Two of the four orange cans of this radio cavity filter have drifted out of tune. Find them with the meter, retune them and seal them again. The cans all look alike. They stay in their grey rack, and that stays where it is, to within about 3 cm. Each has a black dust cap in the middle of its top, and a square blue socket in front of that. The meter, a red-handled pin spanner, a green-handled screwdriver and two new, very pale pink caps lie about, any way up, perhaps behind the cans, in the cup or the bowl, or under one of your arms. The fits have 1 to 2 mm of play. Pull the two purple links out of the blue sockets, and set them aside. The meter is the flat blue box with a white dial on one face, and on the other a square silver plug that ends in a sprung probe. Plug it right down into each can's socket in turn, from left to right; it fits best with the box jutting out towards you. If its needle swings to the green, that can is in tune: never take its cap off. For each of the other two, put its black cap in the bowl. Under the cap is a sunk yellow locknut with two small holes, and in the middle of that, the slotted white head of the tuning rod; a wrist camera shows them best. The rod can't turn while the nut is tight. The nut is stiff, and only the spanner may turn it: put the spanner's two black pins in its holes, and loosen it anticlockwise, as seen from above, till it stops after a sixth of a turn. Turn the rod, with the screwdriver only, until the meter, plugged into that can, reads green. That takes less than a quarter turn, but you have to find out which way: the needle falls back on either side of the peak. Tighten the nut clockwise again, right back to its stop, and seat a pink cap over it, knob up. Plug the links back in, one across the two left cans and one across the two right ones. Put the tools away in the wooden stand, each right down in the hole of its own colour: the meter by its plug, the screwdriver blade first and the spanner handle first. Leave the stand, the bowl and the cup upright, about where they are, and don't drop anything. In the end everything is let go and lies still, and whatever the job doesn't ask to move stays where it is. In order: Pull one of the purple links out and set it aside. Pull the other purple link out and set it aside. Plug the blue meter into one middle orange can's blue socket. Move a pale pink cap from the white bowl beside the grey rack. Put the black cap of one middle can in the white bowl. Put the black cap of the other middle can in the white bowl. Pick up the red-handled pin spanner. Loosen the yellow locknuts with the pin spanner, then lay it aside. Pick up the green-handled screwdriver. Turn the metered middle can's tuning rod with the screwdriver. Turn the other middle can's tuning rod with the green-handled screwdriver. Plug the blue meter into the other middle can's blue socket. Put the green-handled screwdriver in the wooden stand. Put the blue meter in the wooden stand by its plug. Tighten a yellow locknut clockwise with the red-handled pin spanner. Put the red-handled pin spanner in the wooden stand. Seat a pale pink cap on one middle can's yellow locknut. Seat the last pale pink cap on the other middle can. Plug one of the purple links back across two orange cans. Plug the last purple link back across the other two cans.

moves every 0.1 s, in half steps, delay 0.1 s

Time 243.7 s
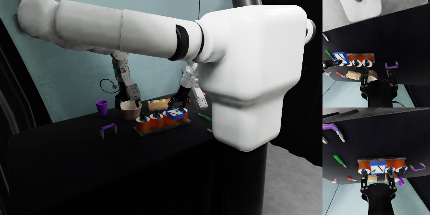C522 R520601493476588540413499450071e600520511 L469590466504596526411516458071e446499376

R492512507e473470495 Le500510496
R495512506e479460498 Le498510495
R492506512
R493510510
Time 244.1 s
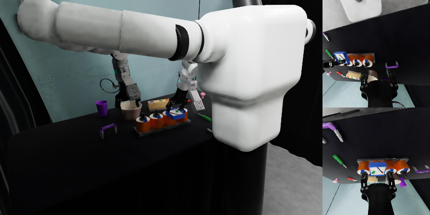C522 R518603494478588542412501452071e594515510 L469589467505596527411516458071e446500376

R495512506e484472496
R496508503e484472496
R496496507
R496496503
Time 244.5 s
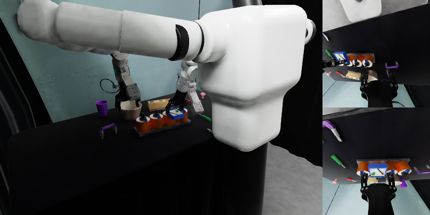C522 R518605495479588542412502452071e592512509 L469589466504596526411516458071e446500376

hold
hold
R494508504504498502500
R492516507
R496520507504500502500
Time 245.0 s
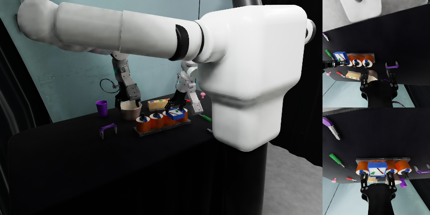C522 R517606496477587543413502451071e591511509 L469589466504596526411516458071e446500376

R496518507e475476492
R496518503e471468490
R495506511506498501500
R495508509
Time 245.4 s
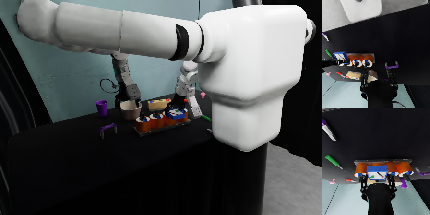C522 R516609497477587544413501451071e587509508 L469589466504596526411516458071e446500376

R496510507
R498508504e486484493
R500506500e486482493
R498498504
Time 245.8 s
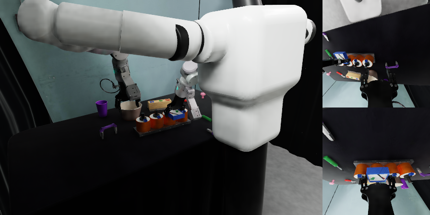C522 R516611498476586544413501451071e585508507 L469589466504596526411516458071e446500376

R499498502500500500460
R499500502500500500460
R499500502500500500460
R500500500500500500460
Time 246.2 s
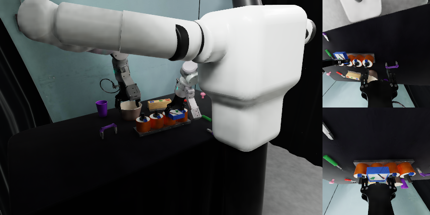C522 R516611498476586545413502451064e585507507 L469589466504596526411516458071e446500376

R500500500500500500460
hold
R500500500
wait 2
R500492500
R500484500
R500464500
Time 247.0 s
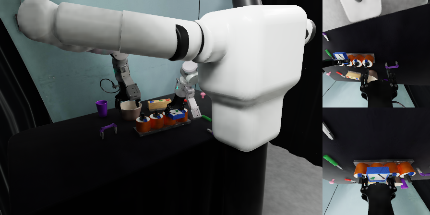C522 R516610498476586545413502451064e585506507 L469589466504596526411516458071e446500376

R500448500e506452496
R497436501e508440493
R498432504
R523452516
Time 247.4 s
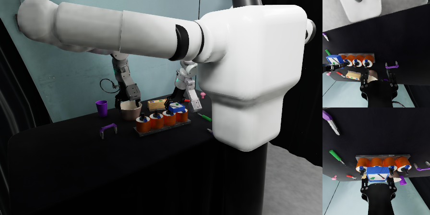C522 R516598498477586544413502451064e588497506 L469589466504596526411516458071e446500376

R548476529497500501490
R544492524e543470504
R537496524e531474500
R537500521499500497490
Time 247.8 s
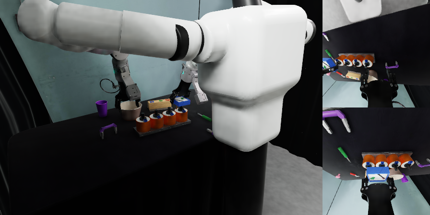C522 R522596502476587543413501451064e595492507 L469589466504596526411516458071e446500376

R536504518
R526502515
R523502512
R520502510
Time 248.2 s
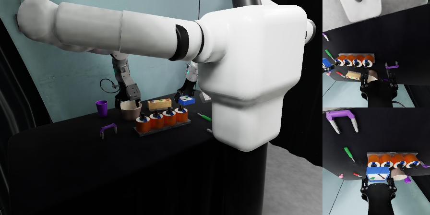C522 R529596506477588543413501451064e601490508 L469589466504596526411516458071e446500376

R514502507498500499490
R509506505
R505512503e510518507
R503516499e507522508
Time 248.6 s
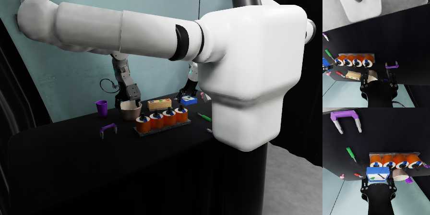C522 R531597507477588542413501451064e603490508 L469589466504596526411516458071e446500376

R504516497
R503506499
hold
hold
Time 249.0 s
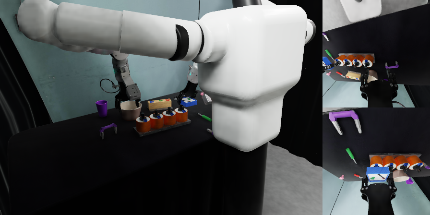C522 R531599507478588542413501451064e604493509 L469589466504596526411516458071e446500376

hold
R503504499
R503506499
R503514499
R501518498
R501524498
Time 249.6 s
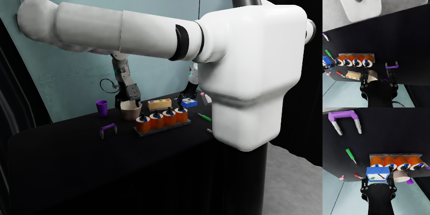C522 R531600507478588542413501451064e604494509 L469589466504596526411516458071e446500376

R499528497
R501532498e499534506
R501528498e503536508
R503522499
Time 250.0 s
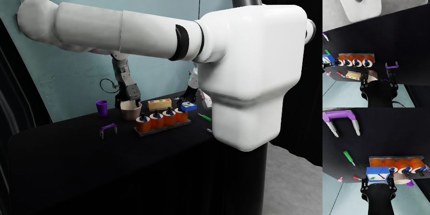C522 R531605507477588542413501450064e602498510 L469589466504596526411516458071e446500376

R500516500
R500514500
R500516500
R500516500
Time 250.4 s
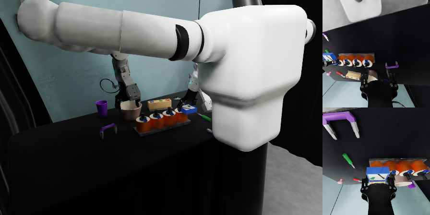C522 R531609507478588542413501451064e602502511 L469589466504596526411516458071e446500376

R500514500
R500512500e505522503
R500508500e507518504
R500504500
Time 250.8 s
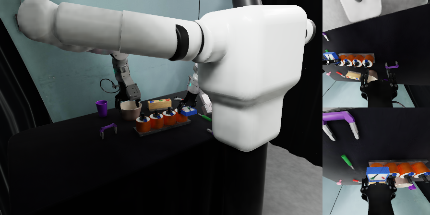C522 R531611507478588542413501451064e602504511 L469589466504596526411516458071e446500376

hold
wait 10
R500496500
R500488500
R502466501
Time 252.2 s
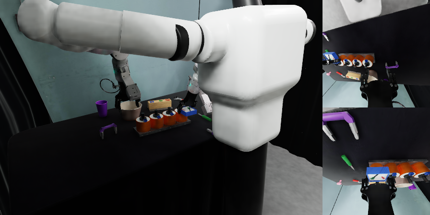C522 R531611507478588542413501451064e603504511 L469589466504596526411516458071e446500376

R500448500
R499436502
R499434502
R470452489
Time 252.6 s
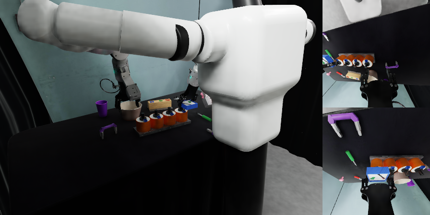C522 R532601507478588542413502451064e605499510 L469589466504596526411516458071e446500376

R447472476
R454486476e447482489
R462498478e448482487
R463500484
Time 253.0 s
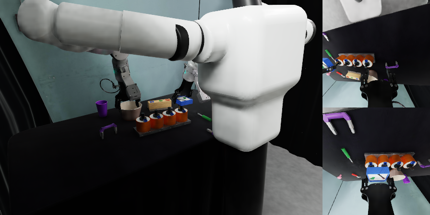C522 R523596503478588542413501451064e598496509 L469589466504596526411516458071e446500376

R464502482502498501490
R472502484
R479504485e466488487
R484502487e469482486
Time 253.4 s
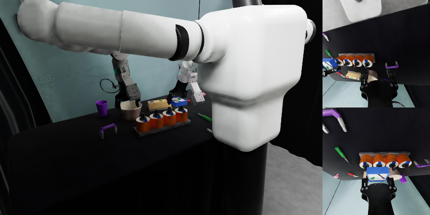C522 R518596500477588542413501451064e592495507 L469589466504596526411516458071e446500376

R485498495
R492504498
R496512498
R499516497
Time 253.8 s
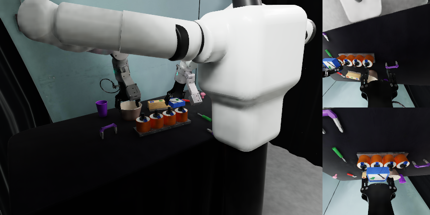C522 R516597499477588542413501451064e588493505 L469589466504596526411516458071e446500376

R499514497e486494493
R499508497e488490492
hold
hold
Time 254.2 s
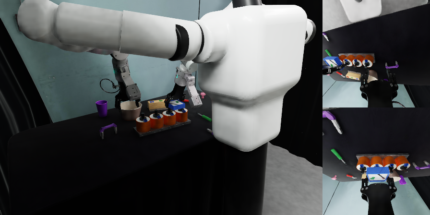C522 R516599498477588542413501451064e586493505 L469589466504596526411516458071e446500376

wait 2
R500502500
R500504500
R500512500
R498518499
R501524498
R501528498
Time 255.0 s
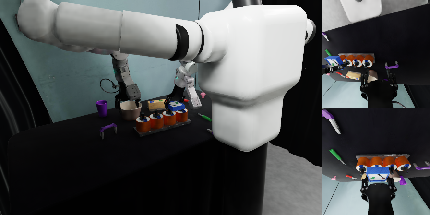C522 R515601499477588542413501451064e585494505 L469589466504596526411516458071e446500376

R501532498
R501530498
R503522499
R502516501
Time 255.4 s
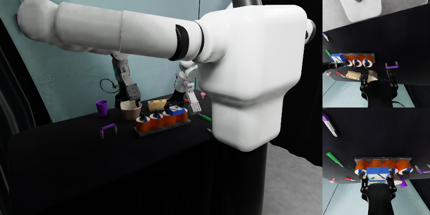C522 R515607499477588542413501451064e583498505 L469589466504596526411516458071e446500376

R500516500
R500516500
R500516500
R500514500e504524506
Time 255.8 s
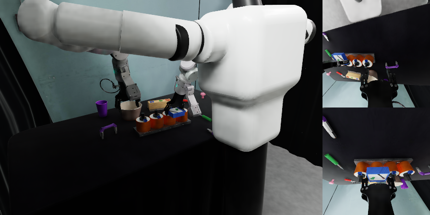C522 R515609499477588542413501451064e582500505 L469589466504596526411516458071e446500376

R500514500e505526507
R500510500
hold
hold
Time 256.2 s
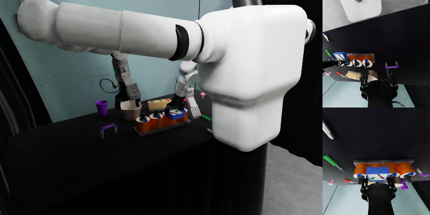C522 R515611498477588542413501451064e583503505 L469589466504596526411516458071e446500376

hold
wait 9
R502502501499502502514
R502502501499502502509
R502504501500500500507
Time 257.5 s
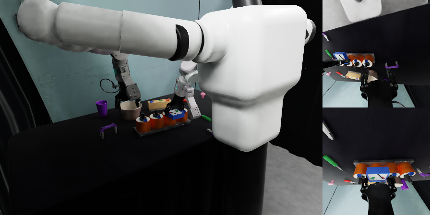C522 R515611499477588542413501451067e583503505 L469589466504596526411516458071e446500376

hold
hold
hold
hold
R504474493 L500502509500484496460
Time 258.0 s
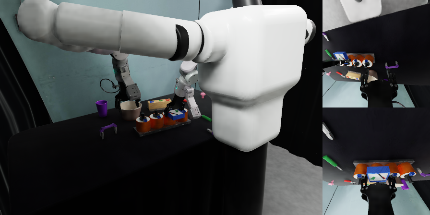C522 R515611499477588542413501451071e583502506 L469589466504596526411516458071e446500376

R506450488 L499506520499470493460
R514438503501498503500 L496508525499466493472
R527440518498498504500 L498508526499464493491
R539456538497498505500 L498508521498468495500
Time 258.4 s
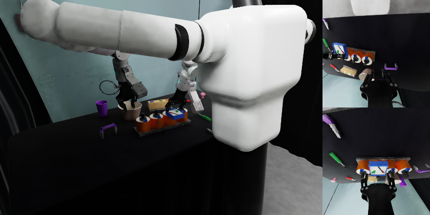C522 R519602498476588541413500450071e590497507 L469591471504596527425521437032e446500380

R542470550496496507500 L499506520498476495500
R550480557495498504500 L500504518500478496500
R536486540 L498504513501484498500
R534486540498500504500 L501504512499486497500
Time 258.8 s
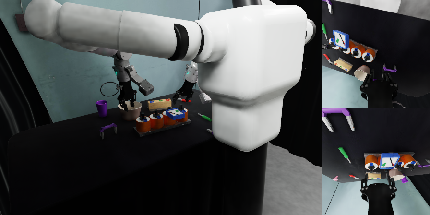C522 R526598507472588538415496448071e605492509 L469592474502596527436522426032e446500383

R540482545495496504500e593506502 L499504515498480495500
R551480559495498506500e611512498 L500504518500476496500
R534486540495500504500 L498504513499484497500
R535486538497500505500 L501504512500486496500
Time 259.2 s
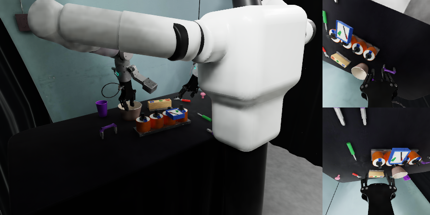C522 R534595515469588535417492445071e621493509 L469592476502596527448524418032e446501386

R539482547496496507500e586518485 L499504515500480496500e499514511
R551482558495498504500e598526480 L500506518500476496500
R533486541 L503504513500484496500
R526488533498502504500 L501504516500480496500
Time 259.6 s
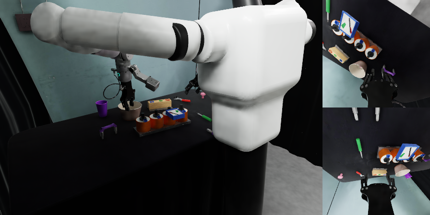C522 R542592524465588531419488443071e636496506 L468593479501596527461525412032e446503388

R525486531497498505500 L499506524499468493500
R519490525e538520488 L500508527500464491500
R507496513e518520496 L498508526500462491500
L499508529500462491500
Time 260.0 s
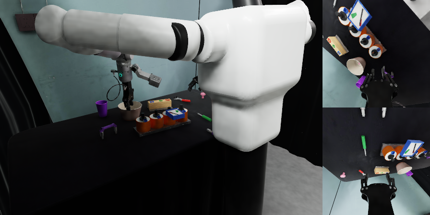C522 R546590528463588530419486443071e643498503 L468595484500596527488527404032e446505393

L501508530502464492500
L499508529502464492500
L499510529500464491500
L499508529502464492500
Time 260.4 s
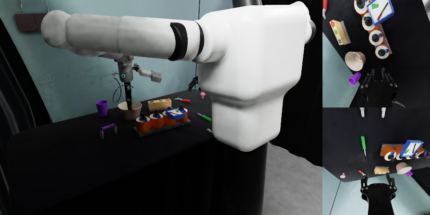C522 R546590528463588530419485443071e643499503 L467596489499596527513527405032e446507397

L499508529502462492500
L499508529502462492500
L501508530502464492500
L502508528502464492500
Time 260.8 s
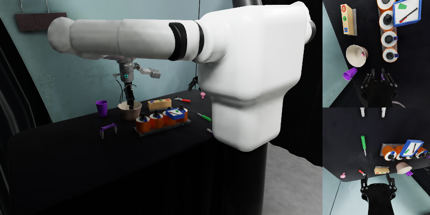C522 R546590528463588530419486443071e643499503 L466598494497596527541526412032e447511402

L499508529502462492500
L500510527502462492500
L502510528503464490500
L502510528501464489500
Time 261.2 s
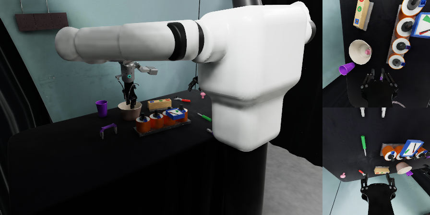C522 R546590528463588530419486443071e643499503 L466600500495596528567524430032e449518407

L499508529500462491500
L502508528502462492500
L504510527503464490500
L504512527504464488500
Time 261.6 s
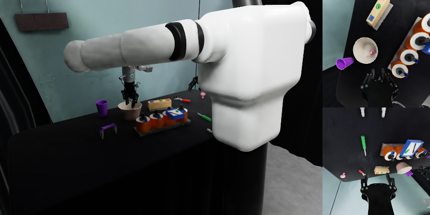C522 R546590528463588530419486443071e643499503 L465601506493596527585520452032e452524411

L503510526503462490500
L491506527503462495500
L489504530503462495500
L495506527504462493500
